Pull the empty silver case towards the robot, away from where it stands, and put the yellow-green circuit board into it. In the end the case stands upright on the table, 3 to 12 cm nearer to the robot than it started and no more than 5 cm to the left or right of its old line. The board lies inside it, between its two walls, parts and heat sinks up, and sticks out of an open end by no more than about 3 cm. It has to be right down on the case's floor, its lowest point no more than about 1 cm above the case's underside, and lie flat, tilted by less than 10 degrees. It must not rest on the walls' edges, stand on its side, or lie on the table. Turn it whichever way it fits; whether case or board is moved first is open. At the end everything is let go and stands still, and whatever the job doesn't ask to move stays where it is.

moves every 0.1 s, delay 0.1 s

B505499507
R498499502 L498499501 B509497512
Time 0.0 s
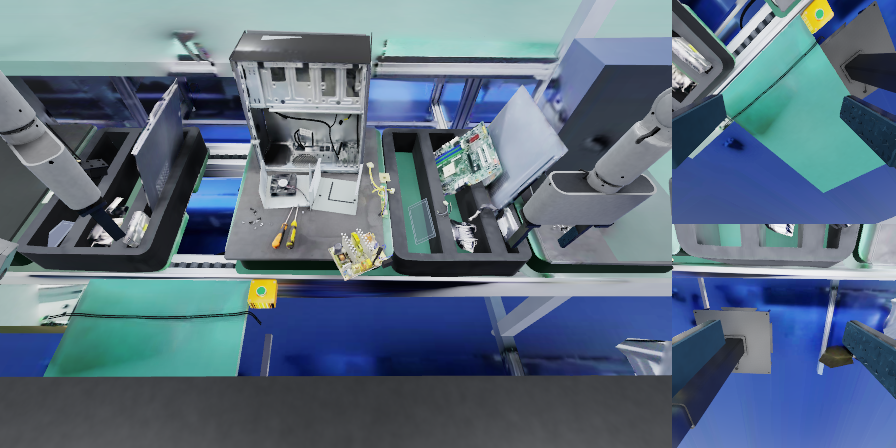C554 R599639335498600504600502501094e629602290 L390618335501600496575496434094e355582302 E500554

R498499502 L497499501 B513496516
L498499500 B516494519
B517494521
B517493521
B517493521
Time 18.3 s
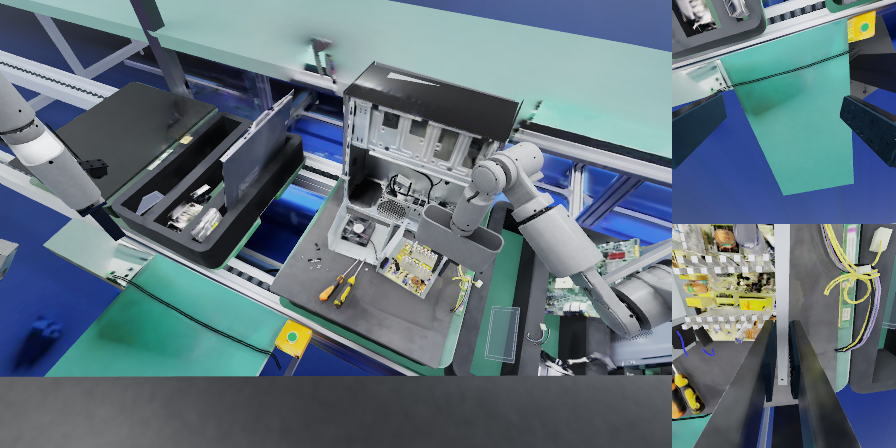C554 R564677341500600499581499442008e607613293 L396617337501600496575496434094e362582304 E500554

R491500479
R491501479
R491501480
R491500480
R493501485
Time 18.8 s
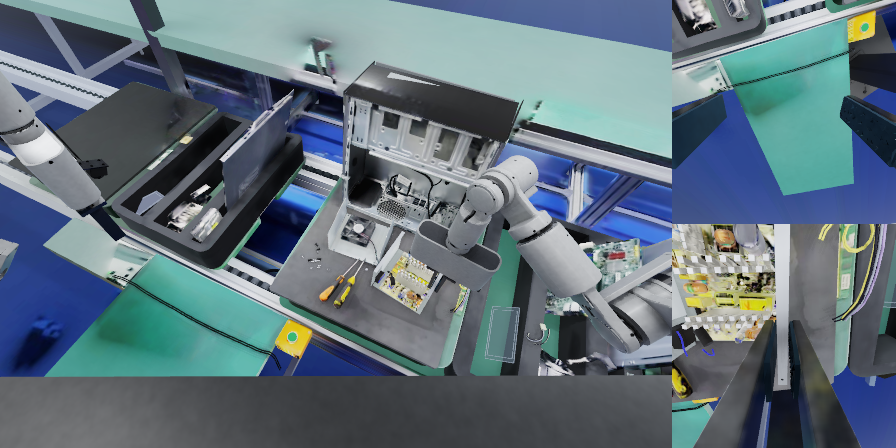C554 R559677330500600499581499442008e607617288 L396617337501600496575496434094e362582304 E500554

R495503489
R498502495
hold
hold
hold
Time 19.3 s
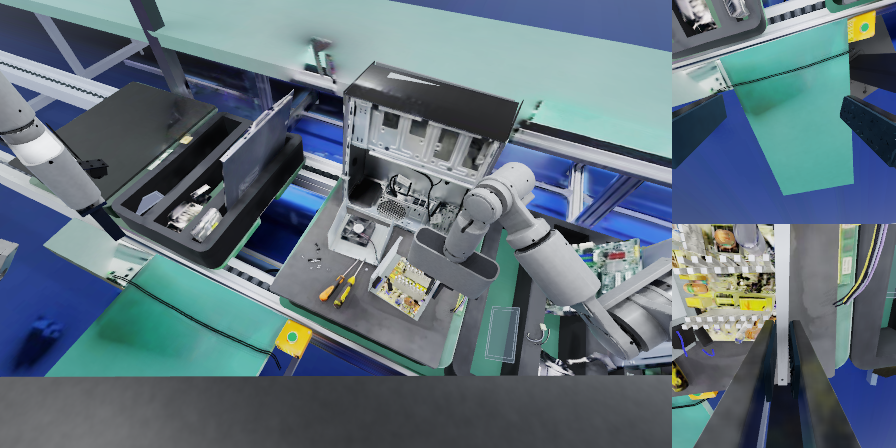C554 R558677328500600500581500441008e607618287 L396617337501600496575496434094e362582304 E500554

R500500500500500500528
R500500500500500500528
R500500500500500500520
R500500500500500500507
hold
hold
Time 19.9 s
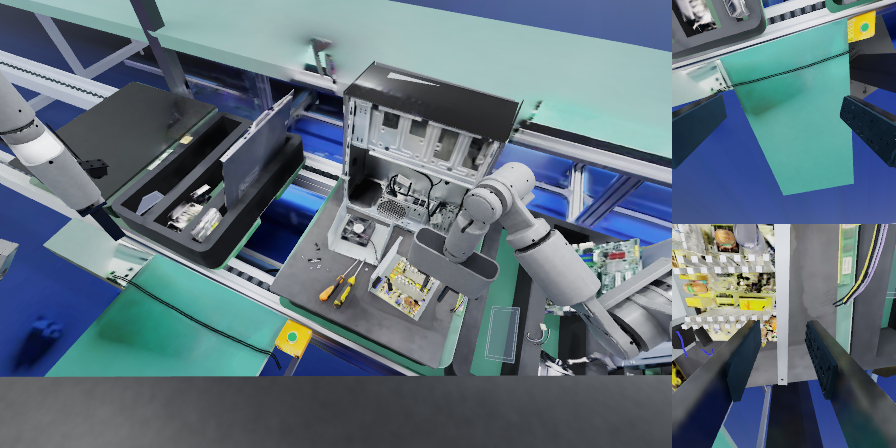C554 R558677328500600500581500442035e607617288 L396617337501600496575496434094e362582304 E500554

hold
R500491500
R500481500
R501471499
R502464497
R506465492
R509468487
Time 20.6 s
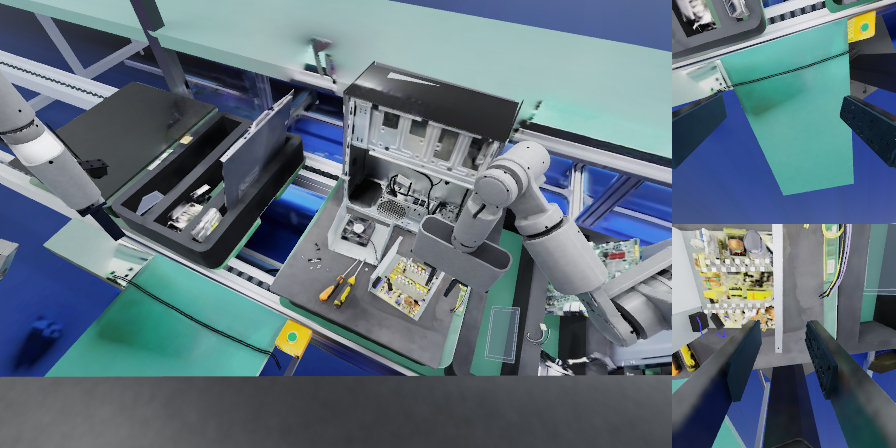C554 R559662325500600500582500442035e607614291 L396617337501600496575496434094e362582304 E500554

R508476488
R506483491e512489509
R504492495e512490508
R502497499
R500500500
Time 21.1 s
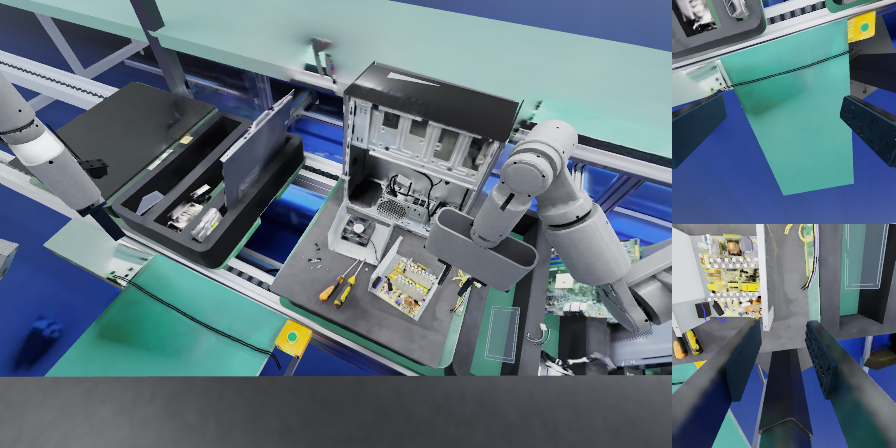C554 R562654321500600500582500442035e610611294 L396617337501600496575496434094e362582304 E500554

hold
hold
hold
hold
hold
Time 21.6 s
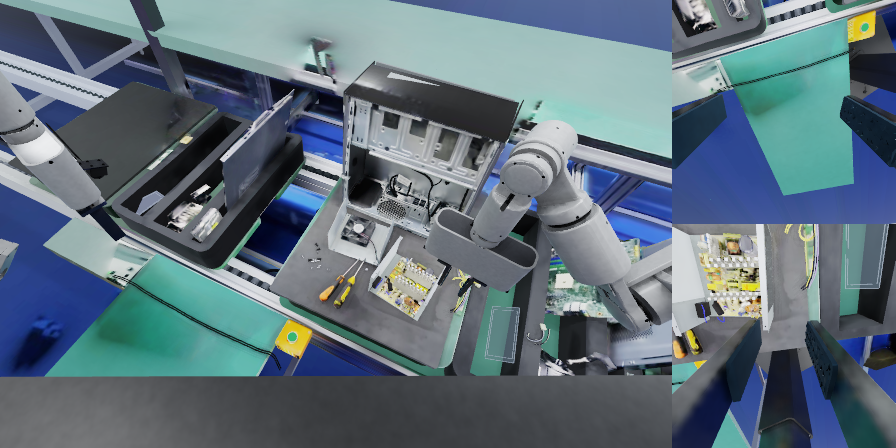C554 R562654321500600500582500442035e610611294 L396617337501600496575496434094e362582304 E500554

hold
hold
hold
hold
hold
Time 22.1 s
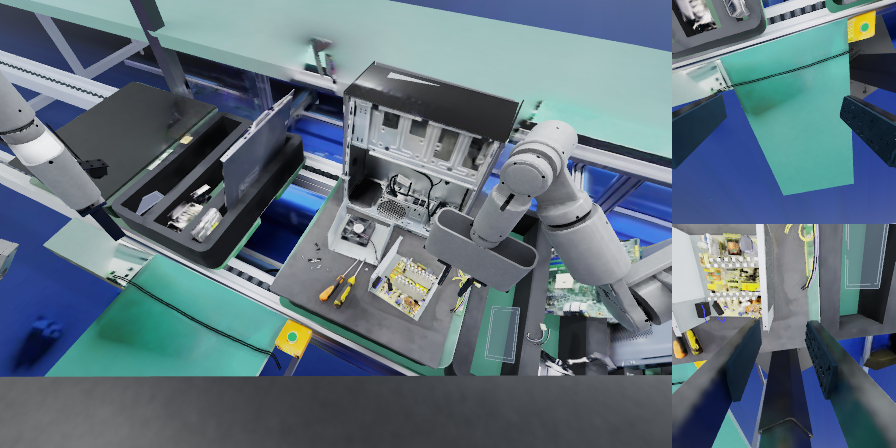C554 R562654321500600500581500442035e610611294 L396617337501600496575496434094e362582304 E500554

hold
hold
hold
hold
hold
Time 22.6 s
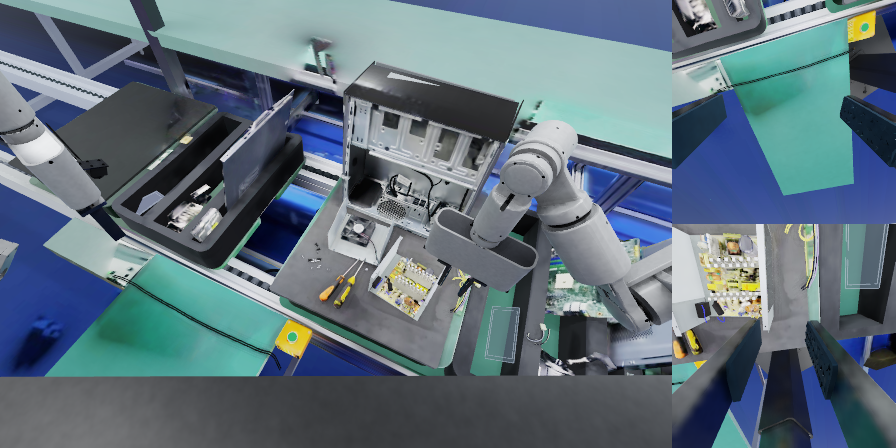C554 R562654321500600500581500442035e610611294 L396617337501600496575496434094e362582304 E500554

done
